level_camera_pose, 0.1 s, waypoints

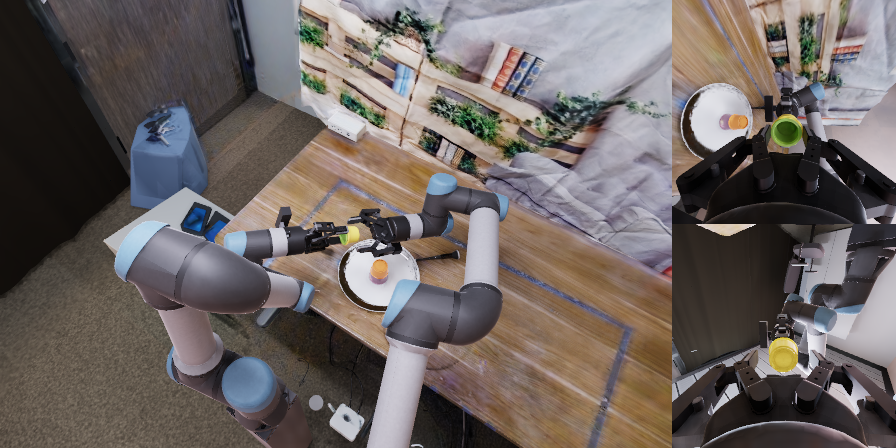R 51 1008 636, -93 -22 -29, 27 11 -96, 80. L 8 993 625, 92 26 28, 28 -96 -3, 49. Camera 1262, 0 83 55, 100 0 0
R513752409407478471527511404080 L502748406592526528528404497049

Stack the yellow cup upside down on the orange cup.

R513752409407476471527511404080 L502748406592526529528404496041
